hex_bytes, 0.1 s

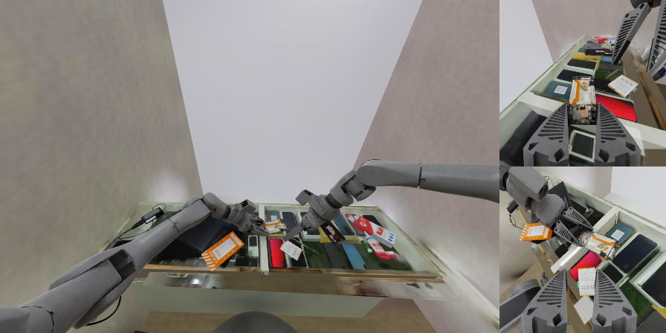R 178 574 400, -47 88 9, 66 29 69, 69. L 72 643 487, 72 67 19, 25 0 -97, 68. Base. Camera 662, 0 50 87, 100 0 0

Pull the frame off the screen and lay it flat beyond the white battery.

80B7FF7FA80E81680E6AD8218087E5800800800C48800800800
